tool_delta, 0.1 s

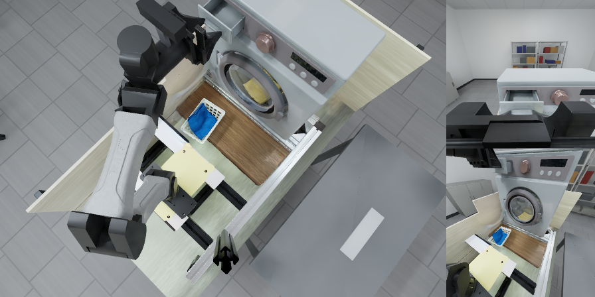R -32 501 387, 67 0 75, 75 -1 -67, 46. Camera 928, 0 98 22, 100 0 0

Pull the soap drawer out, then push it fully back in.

R499503485500499500487
